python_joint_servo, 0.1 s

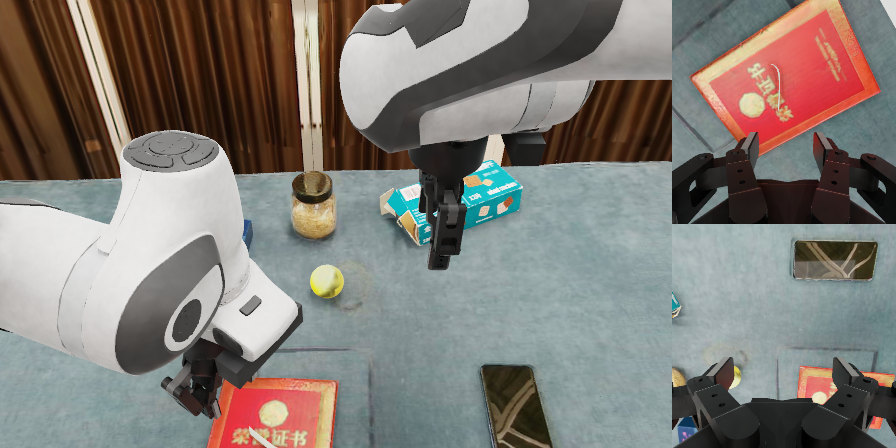R joints 4 -9 10 -138 3 130 59, 461 -136 242, 1 2 -100, -100 4 -1, 85. L joints -18 -8 -6 -160 1 152 59, 353 101 122, 2 1 -100, -79 61 -1, 47. Camera -17 -11 702, 74 -2 -68, -5 -100 -1
right.servo_j([0.069, -0.156, 0.167, -2.403, 0.057, 2.263, 1.024])
right.gripper.move(0.085)
left.servo_j([-0.309, -0.144, -0.102, -2.785, 0.012, 2.651, 1.027])
left.gripper.move(0.047)

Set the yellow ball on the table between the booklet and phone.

right.servo_j([0.082, -0.005, 0.194, -2.294, 0.019, 2.301, 1.097])
left.servo_j([-0.290, -0.313, -0.038, -2.845, -0.018, 2.531, 1.146])
